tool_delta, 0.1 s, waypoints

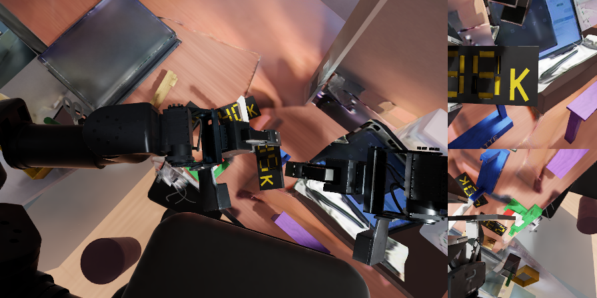R 141 597 83, -64 74 22, -76 -65 -6, 38. L 85 651 146, 76 64 9, -64 77 -5, 62. Camera 853, 0 98 20, 100 0 0

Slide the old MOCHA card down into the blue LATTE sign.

R500500500500500500501 L497498500500499500459
